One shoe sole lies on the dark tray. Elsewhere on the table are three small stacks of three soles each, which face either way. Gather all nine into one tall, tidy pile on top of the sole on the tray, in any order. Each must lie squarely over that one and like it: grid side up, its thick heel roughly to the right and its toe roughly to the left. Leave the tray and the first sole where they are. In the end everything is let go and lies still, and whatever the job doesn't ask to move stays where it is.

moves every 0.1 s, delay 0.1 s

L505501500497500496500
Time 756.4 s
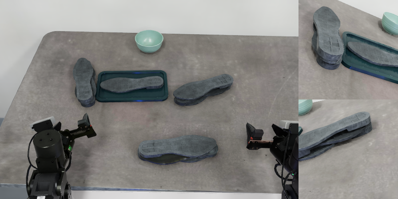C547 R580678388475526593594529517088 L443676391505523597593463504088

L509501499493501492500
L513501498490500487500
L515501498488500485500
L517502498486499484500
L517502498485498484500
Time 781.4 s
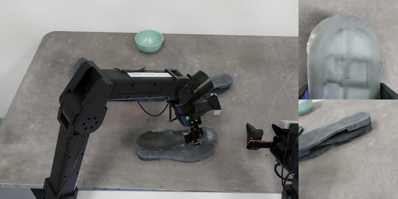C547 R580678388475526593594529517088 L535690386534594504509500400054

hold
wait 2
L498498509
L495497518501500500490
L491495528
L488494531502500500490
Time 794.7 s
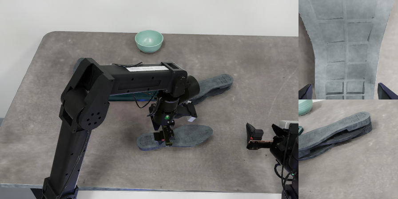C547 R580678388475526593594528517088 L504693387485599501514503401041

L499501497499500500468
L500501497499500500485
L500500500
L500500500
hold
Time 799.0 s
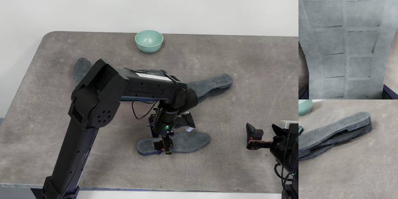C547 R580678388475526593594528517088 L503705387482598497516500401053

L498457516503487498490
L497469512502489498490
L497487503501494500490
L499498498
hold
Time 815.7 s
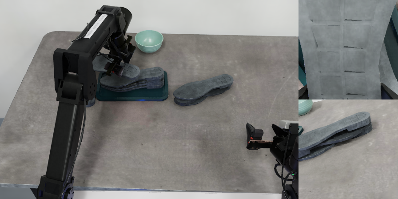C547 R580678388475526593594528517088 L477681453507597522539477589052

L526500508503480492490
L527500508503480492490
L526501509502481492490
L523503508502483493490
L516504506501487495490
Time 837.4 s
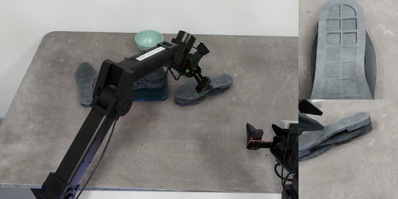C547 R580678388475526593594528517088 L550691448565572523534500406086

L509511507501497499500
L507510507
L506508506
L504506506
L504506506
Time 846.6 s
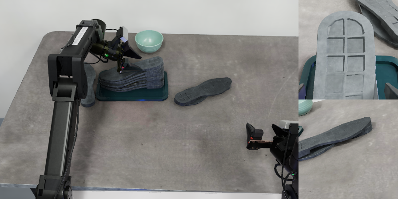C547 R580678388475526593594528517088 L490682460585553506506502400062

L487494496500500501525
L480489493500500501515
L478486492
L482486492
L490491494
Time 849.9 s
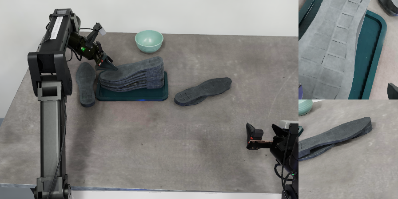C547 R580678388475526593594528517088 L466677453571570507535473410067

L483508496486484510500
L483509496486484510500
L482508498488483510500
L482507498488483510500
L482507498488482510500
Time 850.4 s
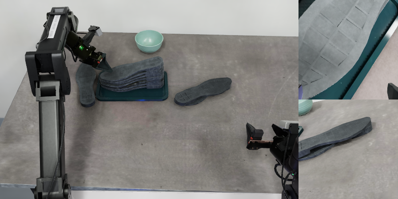C547 R580678388475526593594528517088 L460680450559580506559462429067

L483506498489482510500
L482507497490482510500
L482507497490482510500
L481507498491481510500
L482506498491481510500
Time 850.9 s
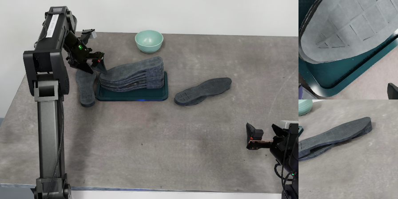C547 R580678388475526593594528517088 L453682448546589505580461454067

L482506499492481510500
L481506499492481510500
L481506498493481511500
L481506498493480511500
L482505498494481511500
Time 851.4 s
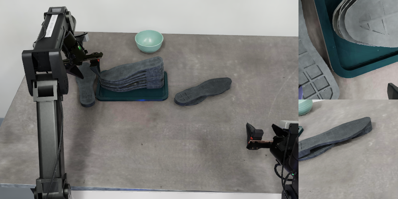C547 R580678388475526593594528517088 L446685446532595503594469484067

L484505499496483509500
L486504500497487508500
L488503501498489507500
L488503501498489507500
L489503500499490506500
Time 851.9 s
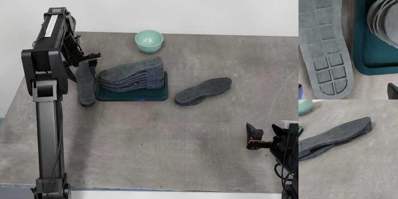C547 R580678388475526593594528517088 L441687445522598502597478506067

L490502501499492506500
L490502502500493506500
L491502502500494505500
L492502501500495504500
L494500502500497504500
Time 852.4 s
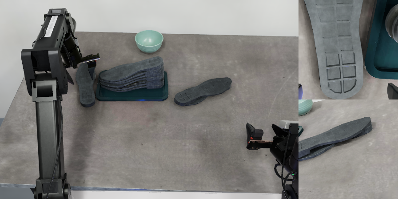C547 R580678388475526593594528517088 L439688444517599502597483517067

L495500502501498503500
L496500502501499503500
L496501502
L496500503
L497500502
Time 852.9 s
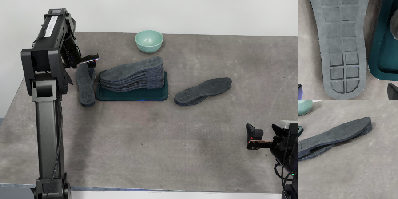C547 R580678388475526593594528517088 L438688444515599502597485518067

L498500502
L499499501
hold
hold
hold
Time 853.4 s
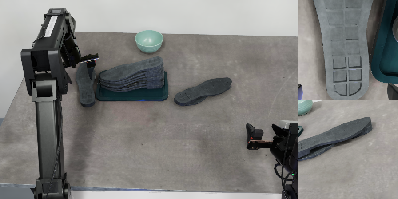C547 R580678388475526593594528517088 L438688445513599503597486519067

L503508497
L506516494
L507523497500499500500
L506524502
L504520503
L502517504
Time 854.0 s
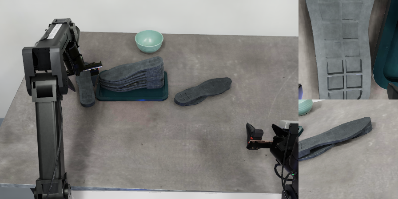C547 R580678388475526593594528517088 L440695443513599502597487519067

L501515505
L500514504
L500512503
L500511503
L500510503
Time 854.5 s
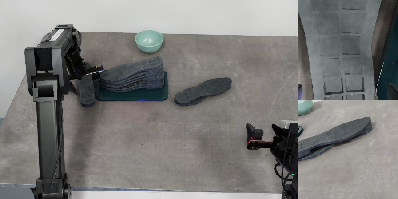C547 R580678388475526593594528517088 L440701444513599503597486520067

L499509503
L500506502
L500506502
L500506503
L499505502
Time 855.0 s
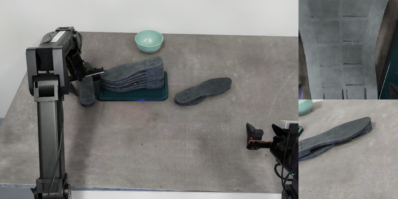C547 R580678388475526593594528517088 L440704445513599503597486520067

L499504501
L500503500
L500503500
L500503500
L500503499
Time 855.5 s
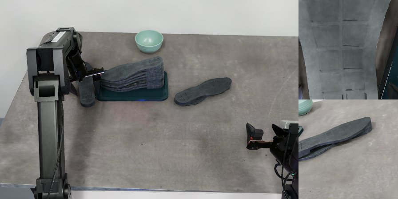C547 R580678388475526593594528517088 L440704446513599503597486520067

hold
hold
hold
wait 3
L500500500500500500460
L500500500500500500460
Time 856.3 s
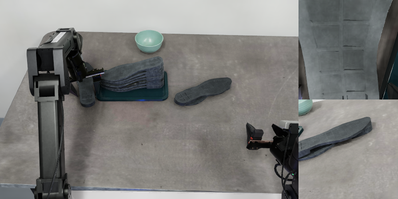C547 R580678388475526593594528517088 L440705446513599503597487520060

L501500500500500499460
L501500500500500499460
L501500500500500499460
L501500500500500499460
L501492500
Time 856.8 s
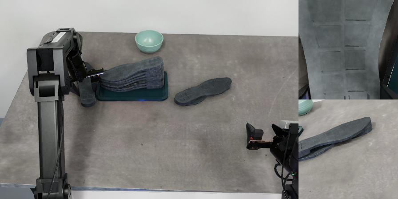C547 R580678388475526593594528517088 L440705446513599503597487520052

L501484500
L501468500
L500457500
L500469499
L500485498
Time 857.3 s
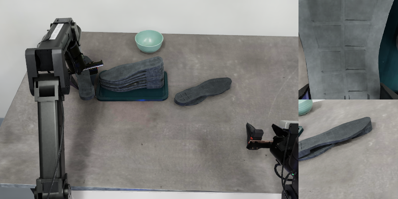C547 R580678388475526593594528517088 L440695446514599502597486520052

L500496498
L499496500
L499497501
L499496501
L500497501
L500497501
L499498501
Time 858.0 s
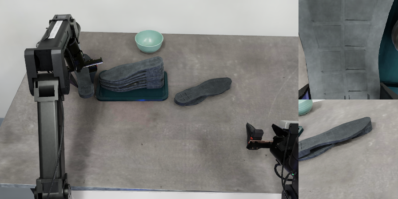C547 R580678388475526593594528517088 L440693445514599502597486520052

L499498501
hold
hold
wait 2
L503492498500497501490
L507483496501494500490
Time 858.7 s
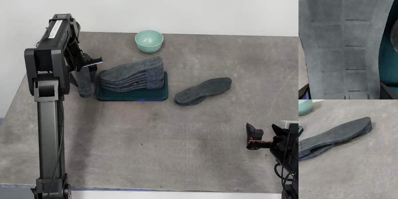C547 R580678388475526593594528517088 L440693446514599502597486520052

L513476498501488500490
L519474500502483499490
L523478501501479499490
L523480503501478498490
L522484505501477498490
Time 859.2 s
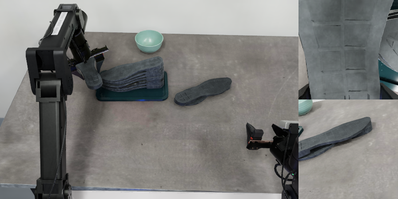C547 R580678388475526593594528517088 L449681446514599508590484540052

L522486505501477497490
L522487505502477496490
L523487506502477496490
L524488507502477496490
L524489507502477495490
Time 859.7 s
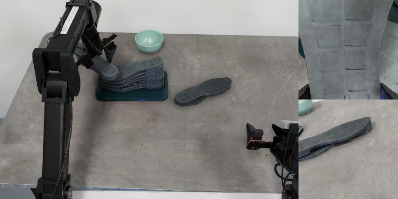C547 R580678388475526593594528517088 L461674448516597516570477568052

L523491507501477495490
L522489507502478495490
L523490506501478494490
L523492505500478494490
L523491506501478493490
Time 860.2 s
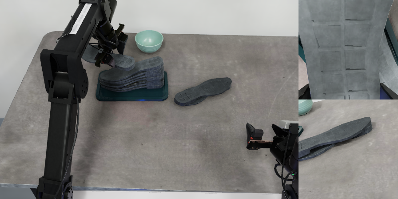C547 R580678388475526593594528517088 L473668450519595524541470586052

L523494505500478493490
L524494505500478493490
L525493506500478492490
L525498507500479491490
L525502508499479491490
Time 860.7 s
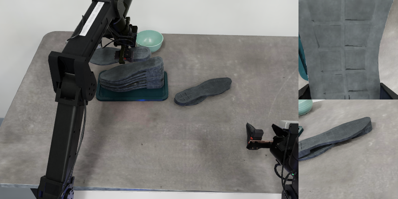C547 R580678388475526593594528517088 L486663452523592531508467594052

L520512513499484494490
L515519516500490497490
L508522515500494499490
L503519513500496500490
L502516511
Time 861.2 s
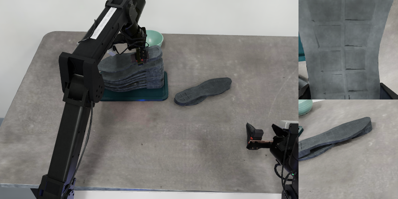C547 R580678388475526593594528517088 L495668456525591534488468594052

L502515509
L501512507501498501490
L500511507
L499510506
L500508506
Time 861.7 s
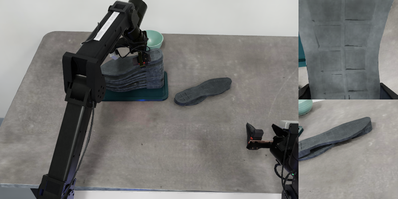C547 R580678388475526593594528517088 L496673459525591534486469594052

L499508505
L499508505
L499509504
L499507504
L499506503
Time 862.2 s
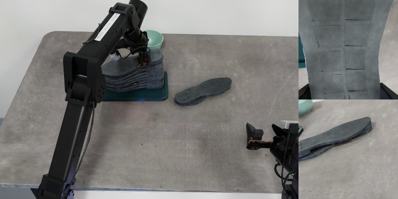C547 R580678388475526593594528517088 L496674460525590535486468594052

L498506502
L498505502
L498505502
L498504502
L499503502
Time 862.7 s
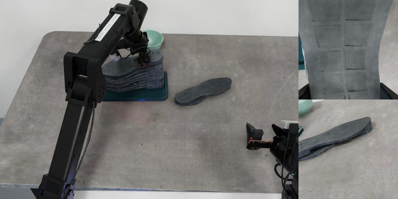C547 R580678388475526593594528517088 L496675460525590535486468594052

L499503501
L499502500
hold
hold
hold
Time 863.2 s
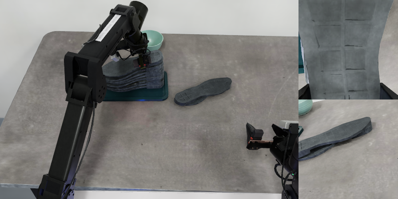C547 R580678388475526593594528517088 L496676460524591535486468594052

hold
L500499501500500500514
L500499500500500500513
L500500500500500500511
L500503499
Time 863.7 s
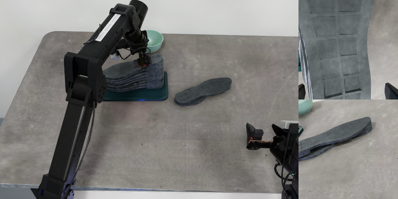C547 R580678388475526593594528517088 L496675461524590536486467593063

hold
hold
hold
L497489494500500500523
L493479488500500500523
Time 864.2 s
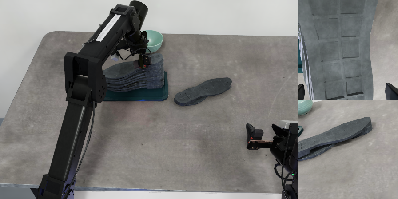C547 R580678388475526593594528517088 L496675460524591535486467593069

L488464480500500500513
L485455474
L489472481
L495491491
L499504498
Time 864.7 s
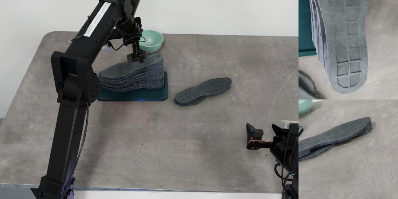C547 R580678388475526593594528517088 L492660453524590537486466593086

L500504499
L500503499
L500503499
L500502500
hold
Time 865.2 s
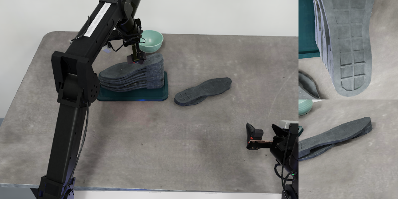C547 R580678388475526593594528517088 L491661452524590535486467593086

hold
hold
hold
L497499491500502501487
L495496483500504501487
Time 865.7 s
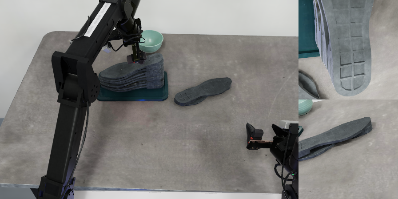C547 R580678388475526593594528517088 L491661452524591535486468594084

L493490474502507501492
L492487470504510501500
L493489469505515503500
L495491470505518504500
L498494474506520504500
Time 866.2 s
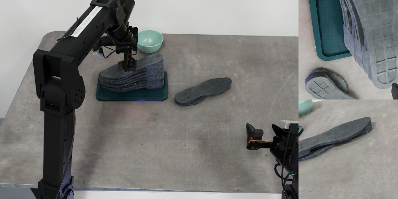C547 R580678388475526593594528517088 L487659438526591532502466594074

L501496478506521504500
L504498485506522504500
L505499488506523504500
L506501491506523504500
L507501493507523504500
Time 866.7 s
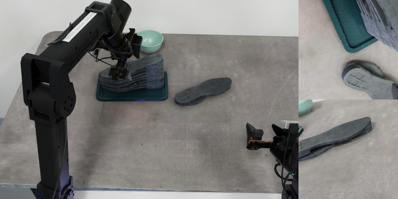C547 R580678388475526593594528517088 L487659428530591528535462586074

L509501496508522504500
L509501497508522504500
L510502498508522503500
L509503499507523503500
L510503499507523503500
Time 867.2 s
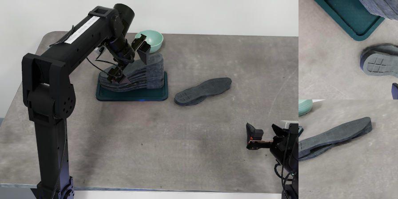C547 R580678388475526593594528517088 L490662426533591526563459565074

L510503499507523503500
L510503499508522503500
L510504499508522503500
L511504499508522502500
L511504499508523502500
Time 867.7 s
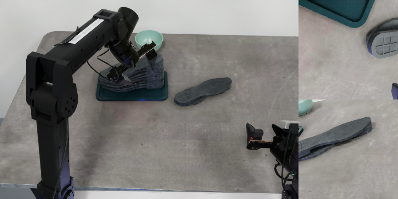C547 R580678388475526593594528517088 L494664425536591522582458539074

L510504499508523502500
L510504499509523502500
L511504499509522501500
L511503499509522501500
L511504499509522501500
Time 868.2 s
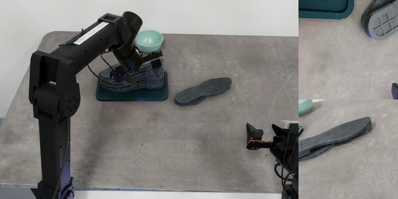C547 R580678388475526593594528517088 L498668423540590518591459501074

L511504499509523501500
L511504499509523500500
L511503499509522500500
L512503499509522500500
L512504498509523500500
